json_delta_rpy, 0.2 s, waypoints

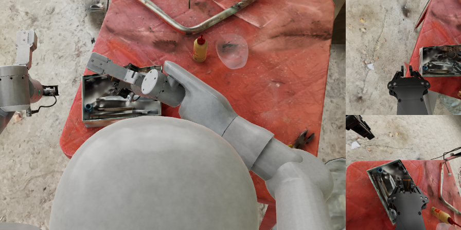R 517 190 99, 43 56 -71, 90 -27 33, 25. L 439 365 122, 41 10 -91, 24 -97 0, 19. Camera -18 -25 1108, 41 5 -91, 13 -99 0

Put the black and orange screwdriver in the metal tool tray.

{"right": {"position": {"x": -1.7, "y": 18.0, "z": 1.3}, "rotation": {"roll": -0.1, "pitch": -1.0, "yaw": 0.9}, "grip": 0.00}, "left": {"position": {"x": -0.1, "y": 0.0, "z": 0.0}, "rotation": {"roll": 0.0, "pitch": 0.0, "yaw": -0.1}, "grip": 0.26}}
